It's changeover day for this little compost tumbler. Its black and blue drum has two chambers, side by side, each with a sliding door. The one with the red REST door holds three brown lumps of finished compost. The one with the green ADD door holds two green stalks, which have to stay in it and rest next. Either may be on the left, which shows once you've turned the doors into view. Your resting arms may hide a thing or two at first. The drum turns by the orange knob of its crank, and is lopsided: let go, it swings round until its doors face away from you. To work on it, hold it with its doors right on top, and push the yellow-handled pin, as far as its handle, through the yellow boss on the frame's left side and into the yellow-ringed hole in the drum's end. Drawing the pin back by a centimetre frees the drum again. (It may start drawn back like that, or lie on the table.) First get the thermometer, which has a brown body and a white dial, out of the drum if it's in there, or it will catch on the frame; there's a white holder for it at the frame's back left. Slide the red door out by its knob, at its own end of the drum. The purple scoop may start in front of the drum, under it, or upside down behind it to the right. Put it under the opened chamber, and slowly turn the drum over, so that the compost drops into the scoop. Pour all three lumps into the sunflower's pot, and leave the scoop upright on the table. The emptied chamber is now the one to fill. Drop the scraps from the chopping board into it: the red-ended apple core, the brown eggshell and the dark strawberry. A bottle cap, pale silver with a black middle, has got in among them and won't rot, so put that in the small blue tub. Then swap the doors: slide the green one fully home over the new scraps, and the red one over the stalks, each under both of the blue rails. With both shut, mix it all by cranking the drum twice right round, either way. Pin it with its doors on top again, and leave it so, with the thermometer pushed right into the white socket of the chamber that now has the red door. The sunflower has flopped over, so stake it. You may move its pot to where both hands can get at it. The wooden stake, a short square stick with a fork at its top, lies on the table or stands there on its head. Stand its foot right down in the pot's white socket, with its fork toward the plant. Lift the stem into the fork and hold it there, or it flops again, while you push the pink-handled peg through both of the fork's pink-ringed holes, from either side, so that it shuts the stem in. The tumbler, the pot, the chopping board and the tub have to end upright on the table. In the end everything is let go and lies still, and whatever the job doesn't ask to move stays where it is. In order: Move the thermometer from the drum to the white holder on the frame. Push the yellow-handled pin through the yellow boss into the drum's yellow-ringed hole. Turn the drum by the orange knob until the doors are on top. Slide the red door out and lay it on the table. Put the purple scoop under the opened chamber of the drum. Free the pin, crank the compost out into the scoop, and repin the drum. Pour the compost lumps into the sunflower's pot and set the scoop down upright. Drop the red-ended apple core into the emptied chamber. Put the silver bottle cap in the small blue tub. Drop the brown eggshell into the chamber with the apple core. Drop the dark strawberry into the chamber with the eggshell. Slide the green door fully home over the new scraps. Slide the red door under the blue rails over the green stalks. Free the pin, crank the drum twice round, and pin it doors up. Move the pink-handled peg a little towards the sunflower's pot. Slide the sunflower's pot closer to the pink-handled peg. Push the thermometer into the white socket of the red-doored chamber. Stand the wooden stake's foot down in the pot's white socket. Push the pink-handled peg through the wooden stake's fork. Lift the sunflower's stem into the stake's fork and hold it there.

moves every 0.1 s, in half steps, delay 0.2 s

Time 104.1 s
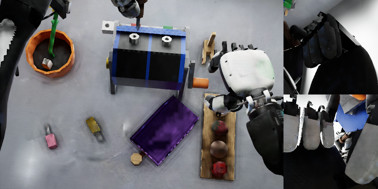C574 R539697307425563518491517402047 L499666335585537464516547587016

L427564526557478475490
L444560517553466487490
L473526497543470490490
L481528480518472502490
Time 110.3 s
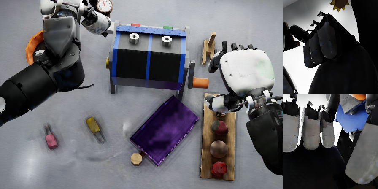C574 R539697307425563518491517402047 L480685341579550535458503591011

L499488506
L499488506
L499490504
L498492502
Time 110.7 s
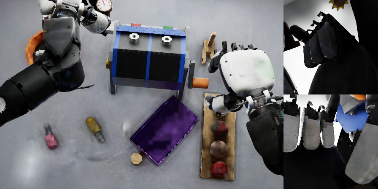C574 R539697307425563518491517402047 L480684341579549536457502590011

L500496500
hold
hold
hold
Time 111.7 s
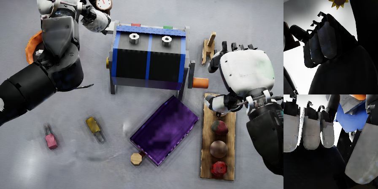C574 R539697307425563518491517402046 L480684341580547537457503590011

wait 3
L500506498
L501508496
L501514496
L502520498
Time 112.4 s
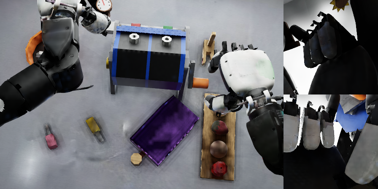C574 R539697307425563518491517402046 L480684341580547537456504590011

L502520498
L502516498
L502512500
L502510500
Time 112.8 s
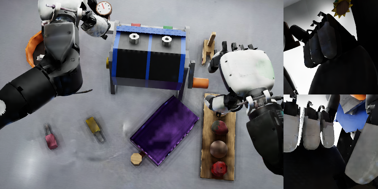C574 R539697307425563518491517402046 L480687341580547537456504590011

L502506500
hold
hold
hold
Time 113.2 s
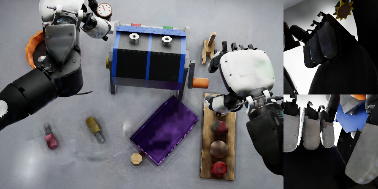C574 R539697307425563518491517402046 L480688340580547537457504590011

L502506500
L502510500
L500510500
L500510500
L500506500
L502504500
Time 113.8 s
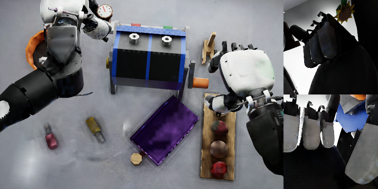C574 R539697307425563518491517402046 L480690341580547537456504590011

hold
hold
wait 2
L500500500498500498532
L500500500498500498532
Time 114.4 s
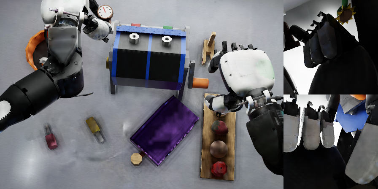C574 R539697307425563518491517402046 L480691341580547537457504590011

L500500500500500500523
L498500500500500500514
L500500498500500500509
L500500500500500500507
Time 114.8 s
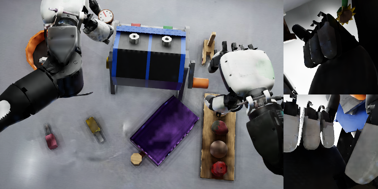C574 R539697307425563518491517402046 L480691341580547536457504590028

L500500500500500500505
L500500500500500500505
L500500500500500500505
L500500500500500500505
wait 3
L494496497
L487492494
L473478491498500496500
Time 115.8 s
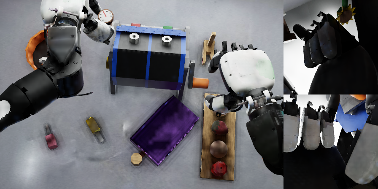C574 R539697307425563518491517402046 L480691341580547536457504590032

L456466489495498493500
L459474467515502510500
L468492442534508530500
L491540396537526538500
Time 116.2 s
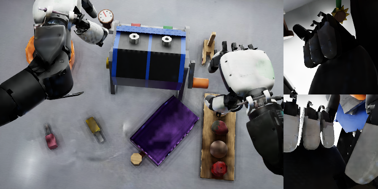C574 R539697307425563518491517402046 L476687338581546536458504591032

L506574372537540540500
L490594362527552535505
L475600366518558530505
L451588387512564527500
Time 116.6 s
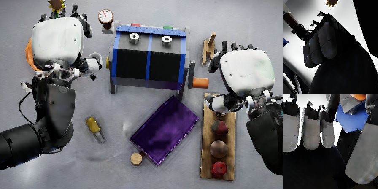C574 R539697307425563518491517402046 L476691322578552535481466592032

L443578404507570525500
L443562431501576526500
L446546455495578525500
L454524486491568527500
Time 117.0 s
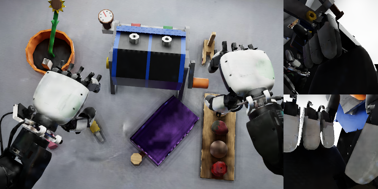C574 R539697307425563518491517402046 L474705298580560498534458584033

L465510509488556530500
L488488520486540530500
L505476524485528528500
L516492514485514528500
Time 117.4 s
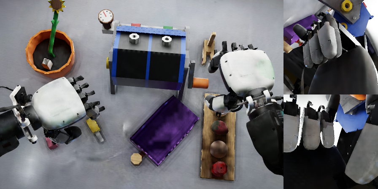C574 R539697307425563518491517402046 L470711289552569450581480556033

L519516508485506528500
L514516502490500517500
L515504506
L508498503
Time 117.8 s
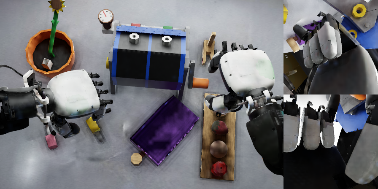C574 R539697307425563518491517402046 L471712289535570438587500550033

hold
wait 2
L502518502
L502538504502500500500
L502544500
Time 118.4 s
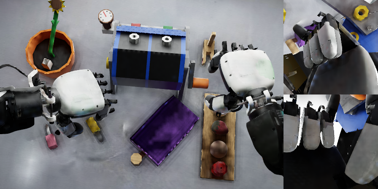C574 R539697307425563518491517402046 L472712290536571439586500550033

L501540496498500500500
L504526498
L500518498
L500510498500500500465
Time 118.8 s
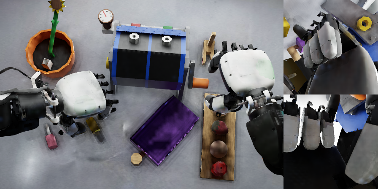C574 R539697307425563518491517402046 L472718291536571440586500551033

L500506498500500500465
L500502498500500500480
L502502498500500500487
L500502498500502500487
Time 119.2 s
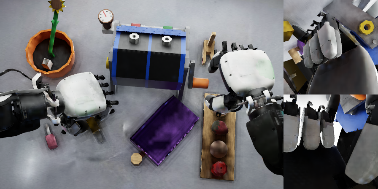C574 R539697307425563518491517402046 L472720291537571440586499552017

L500502498500502500487
L500486498
L500470498
L500450500
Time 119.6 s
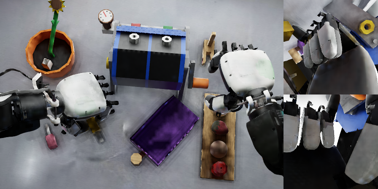C574 R539697307425563518491517402046 L472720290536571439586500551017

L499434506
L497454508
L497478508
L499494504
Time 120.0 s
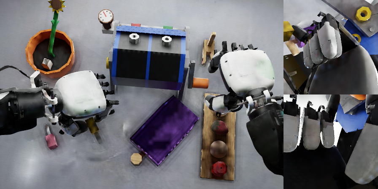C574 R539697307425563518491517402046 L473712290535571439587500550017

hold
hold
hold
hold
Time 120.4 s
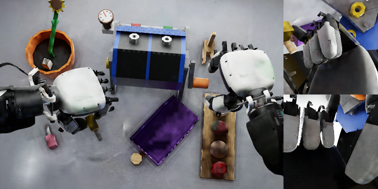C574 R539697307425563518491517402046 L473711290536571439586499551017

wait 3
L498464500503498496490
L498430498509498491490
L494408515537498487490
L487406528563498486490
L486400530563486488490
L486396532557474489490
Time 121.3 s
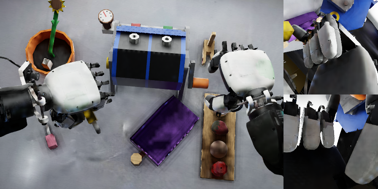C574 R539697307425563518491517402046 L473698294542579455585484550017

L493398543547458486490
L502402550538448483490
L508450547512446484490
L514492545488448483490
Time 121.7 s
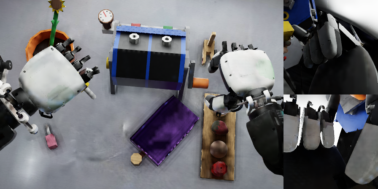C574 R539697307425563518491517402046 L469678306553585502568456558017

L510554543464452486490
L507592541450458486490
L493612543441460483490
L482616545439458480490
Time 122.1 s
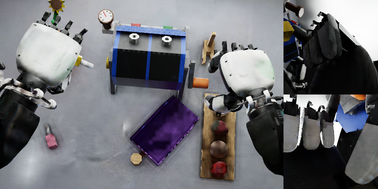C574 R539697307425563518491517402046 L465680315556581515534461586017

L501586536453470478490
L526554529467480476490
L526526515484492486490
L519510508
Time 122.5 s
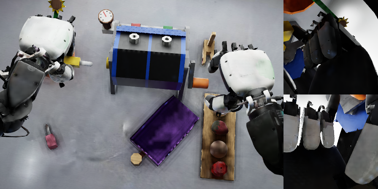C574 R539697307425563518491517402046 L462700321566575500505496600017

L508502503
hold
hold
hold
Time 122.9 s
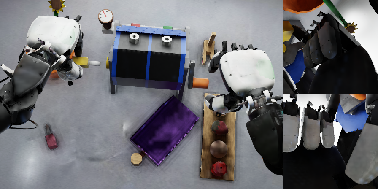C574 R539697307425563518491517402046 L466702322570572497504501600017

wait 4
L506498501
L512496500
L514496500
L510498501
L506500499
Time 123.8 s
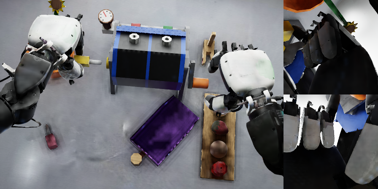C574 R539697307425563518491517402046 L467702322569572497504500600017

hold
hold
hold
L504500499
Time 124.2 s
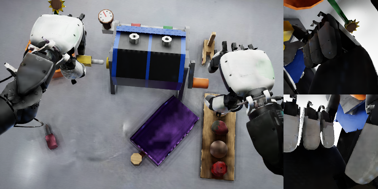C574 R539697307425563518491517402046 L468702323569572497504500600017

L504500499
L512500498
L518500498
L520500497
L520500495
L514500496
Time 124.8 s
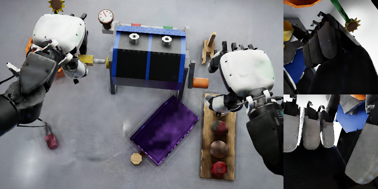C574 R539697307425563518491517402046 L469702323569572498503500600017

L514500498
L514500498
L512500496
L512500496
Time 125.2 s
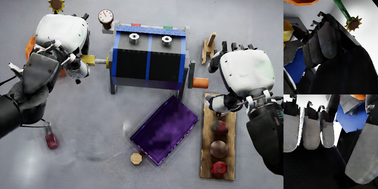C574 R539697307425563518491517402046 L470702323569573498503500600017

L512500498
L512500498
L510500499
L510500499
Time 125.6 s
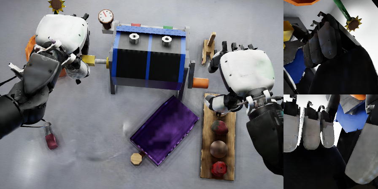C574 R539697307425563518491517402046 L470702323568573498503500600017

L510500499
L508500499
L508500497
L506500497
L506500497
L506500497
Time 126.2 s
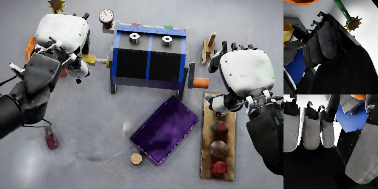C574 R539697307425563518491517402046 L470702323568573499502500600017

L506500497
L506500497
L504500498
L504500498
L504500498
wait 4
L484502504
L480502505
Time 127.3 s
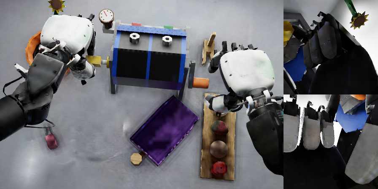C574 R539697307425563518491517402046 L473702322570571497504500600017

L480502505
L482500504
L488500504
L488500504
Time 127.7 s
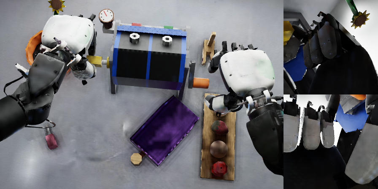C574 R539697307425563518491517402046 L473702322570571497504500600017

L490500503
L494500503
hold
hold
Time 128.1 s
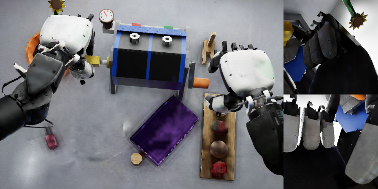C574 R539697307425563518491517402046 L472702322570571497504500600017

hold
L504500501
L508502499
L508502499500500498490
L508502499
L508502499
L506502499
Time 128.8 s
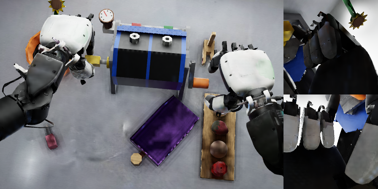C574 R539697307425563518491517402046 L473702322570571497504500600017

L506500499
L504500499
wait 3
R491512505
R479522509
R473524510
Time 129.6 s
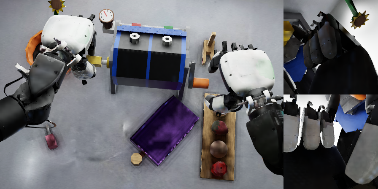C574 R539697308425563518491517402046 L473702322570571497504500600017

R472524506
R480518503
R488512502
R494508501500502500460
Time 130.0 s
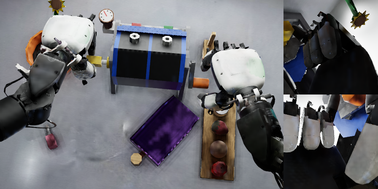C574 R535700309425563518491518402046 L473702322570571497504500600017

R498504500500502500460
R500504500500500500471
R500500502500500500485
R502500502500500500485
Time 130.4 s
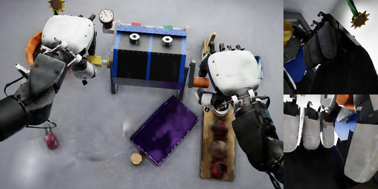C574 R534702309425563518491517402019 L473702322570571497504500600017

R502500500500500500485
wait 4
R499508508
R500514514
R505516526
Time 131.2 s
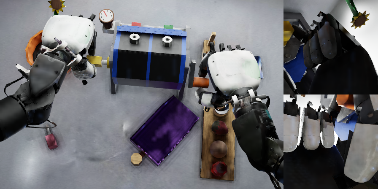C574 R534702309425563518491517402019 L473702322570571497504500600017

R504516532
R505510538
R505506538
R505498538
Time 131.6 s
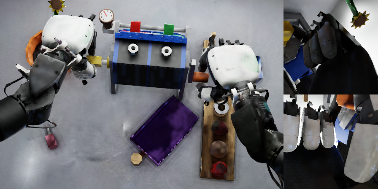C574 R534705315424563518491517402019 L473702322570571497504500600017

R505492538
R504486534
R504482528
R502488518
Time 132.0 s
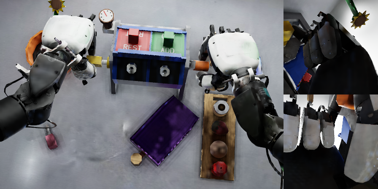C574 R535704320424563518491517402019 L473702322570571497504500600017

R503492510
R503494506
R503496506
R502496504
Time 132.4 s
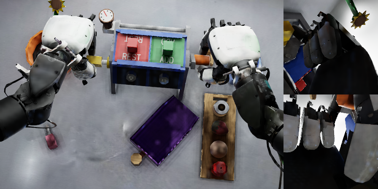C574 R535703322424563517491516402019 L473702322570571497504500600017

R502496504
R502496504
R502496504
R501496504
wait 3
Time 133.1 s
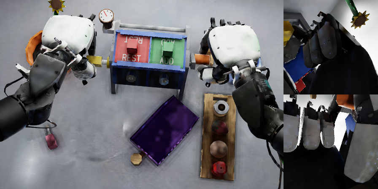C574 R535703323425563518491517402019 L473702322570571497504500600017

hold
L508500499
L516500498
L522500495
L524502495
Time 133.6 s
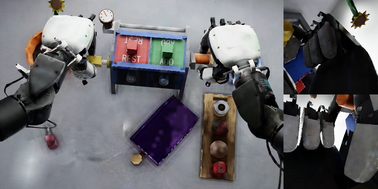C574 R535703323425563518491517402019 L473702322570571497503500600017

L520502495
L516502496
L512502496
L510502497
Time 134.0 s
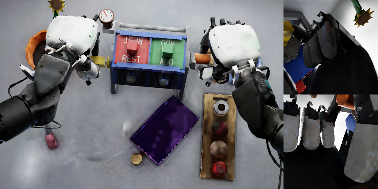C574 R535703323425563518491517402019 L475702322570571498503500600017

L508502497
L510502497
L508502497
L508500497
L506500497
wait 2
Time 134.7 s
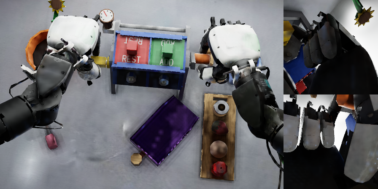C574 R535703323425563518491517402019 L476702322570572498503500600017

hold
L506500497
L504500498
L504500498500502502490
L506500497
